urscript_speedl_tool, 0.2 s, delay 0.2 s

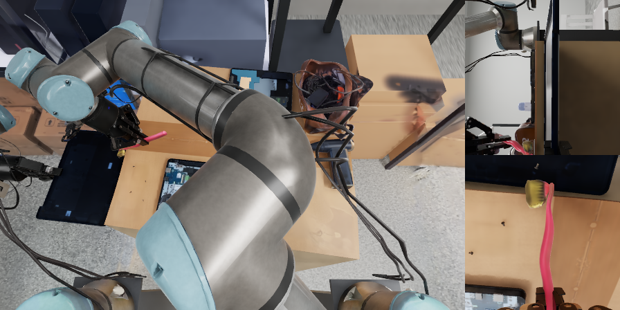R -247 688 353, 47 88 -4, 2 3 100, 9. L -518 788 298, 99 0 -10, 0 100 -1, 7. Camera 762, -1 91 41, 100 1 0

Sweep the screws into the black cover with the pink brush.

speedl(in_tool([-0.137, -0.072, 0.070, 0.01, -0.07, 0.00]), a=5) # right
rq_move(255) # right
speedl(in_tool([0.000, 0.000, 0.000, 0.00, 0.00, 0.00]), a=5) # left
rq_move(255) # left
